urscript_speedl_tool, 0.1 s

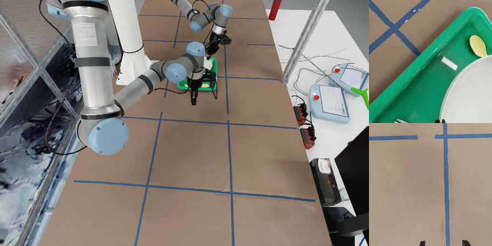R 37 823 745, 0 100 -1, -10 -1 -100, 47. L 146 882 1176, -28 93 -23, -71 -37 -60, 3. Camera 982, -1 81 59, 100 2 0

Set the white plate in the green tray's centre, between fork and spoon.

speedl(in_tool([0.000, 0.000, 0.000, 0.00, 0.00, 0.00]), a=5) # right
rq_move(120) # right
speedl(in_tool([-0.002, -0.020, 0.049, 0.00, 0.00, 0.00]), a=5) # left
rq_move(255) # left
